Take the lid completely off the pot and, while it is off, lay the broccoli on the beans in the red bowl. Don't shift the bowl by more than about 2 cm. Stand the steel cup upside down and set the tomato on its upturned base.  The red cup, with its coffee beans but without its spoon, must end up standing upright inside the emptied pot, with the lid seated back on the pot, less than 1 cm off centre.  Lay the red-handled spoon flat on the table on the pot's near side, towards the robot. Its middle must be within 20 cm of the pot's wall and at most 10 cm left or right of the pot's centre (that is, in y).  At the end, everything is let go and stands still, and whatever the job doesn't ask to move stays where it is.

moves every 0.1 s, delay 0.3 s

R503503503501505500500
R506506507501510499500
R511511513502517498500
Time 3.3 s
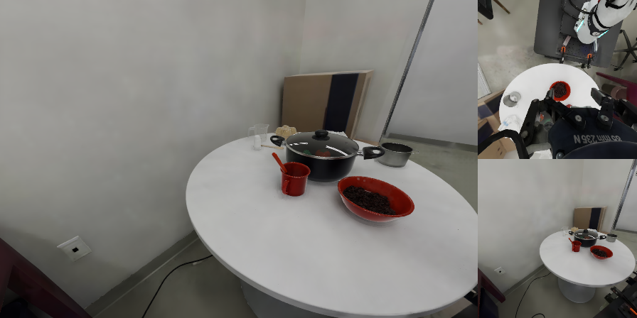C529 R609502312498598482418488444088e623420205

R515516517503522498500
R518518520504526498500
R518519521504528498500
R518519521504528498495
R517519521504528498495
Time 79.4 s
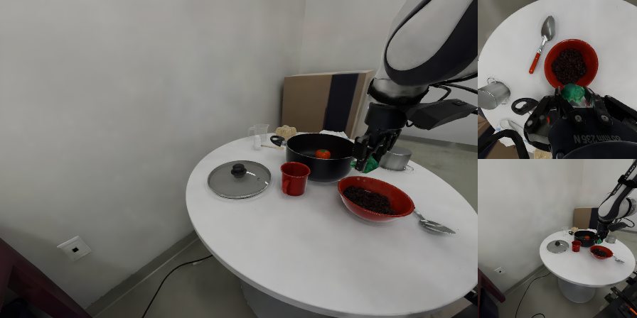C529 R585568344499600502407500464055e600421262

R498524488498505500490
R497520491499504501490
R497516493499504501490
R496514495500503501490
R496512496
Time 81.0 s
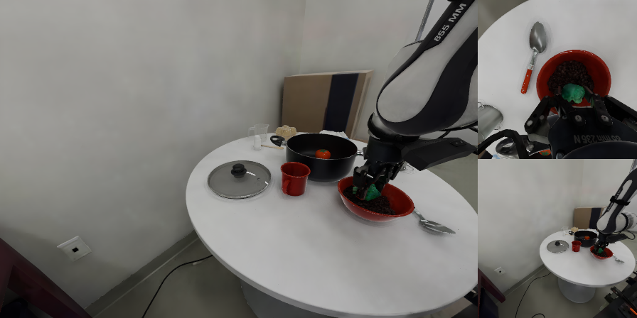C529 R586583339500600500404500472055e596427272

R498504498499500501517
R499501499500500501509
hold
R502497500
R501497499
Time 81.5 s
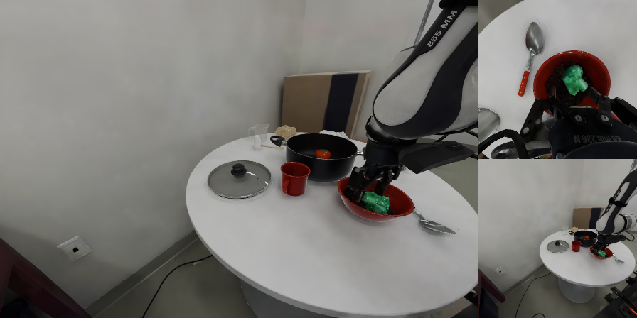C529 R585585338500600499404499473079e595428273

R500497499
R499497499
R499497499
R500497499
R500497499
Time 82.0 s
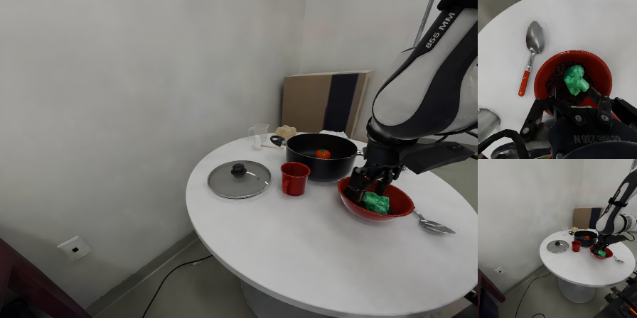C529 R585585338499600499404499473079e595428273

R500497499
R500498498
R500499498
R501499497
R501500497
R501500497
R501500498
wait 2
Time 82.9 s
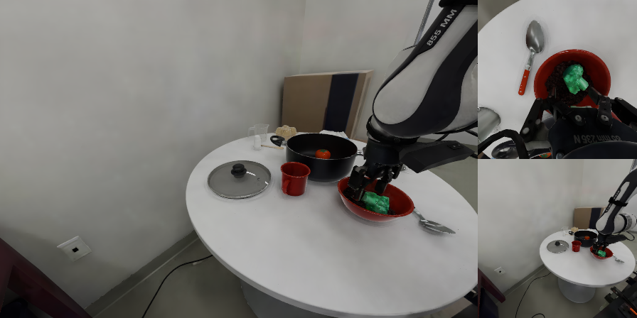C529 R585584338499600499404499473079e596427272

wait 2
R500489500
R500479500
R500463503500501500500
R501451507500503499500
R501446523502511499500
R499445538504518498500
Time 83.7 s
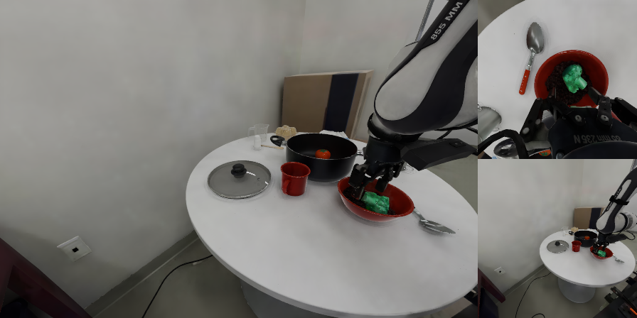C529 R585581339498600499404498473079e597425269

R498456547504521497500
R498468550503520497500
R499478550503519496500
R500489539501514496500
R500496542501515495500
